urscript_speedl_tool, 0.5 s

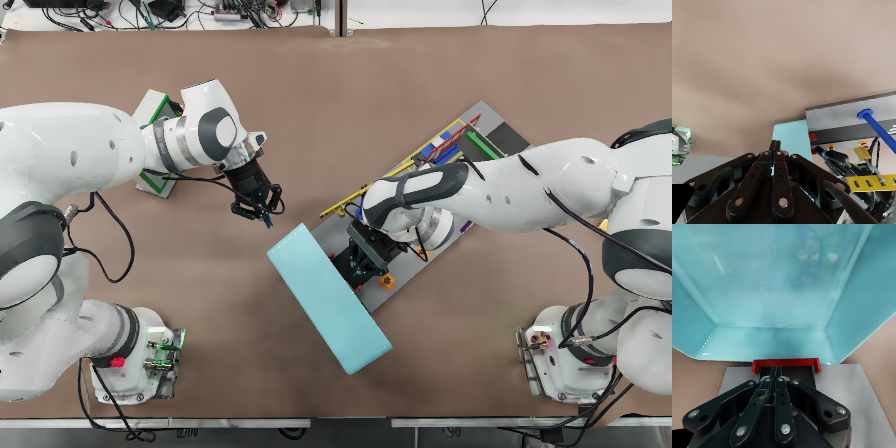R 35 994 230, -50 76 -42, -64 0 77, 0. L -171 909 334, 26 82 -50, 90 -2 43, 0. Camera 1045, -1 94 34, 100 1 0

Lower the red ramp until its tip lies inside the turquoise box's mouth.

speedl(in_tool([0.024, 0.001, 0.028, 0.00, 0.00, 0.00]), a=5) # right
rq_move(255) # right
speedl(in_tool([0.000, 0.000, 0.000, 0.00, 0.00, 0.00]), a=5) # left
rq_move(254) # left
